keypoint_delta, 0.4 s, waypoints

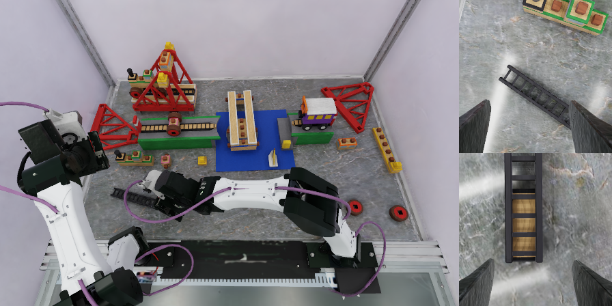R -204 781 256, -66 72 22, 33 1 95, 55. L -398 620 329, -20 71 67, 96 0 29, 54. Camera 850, -3 87 49, 100 3 0

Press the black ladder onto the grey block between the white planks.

R492497498495495493493494503 L500500501502498503494498501
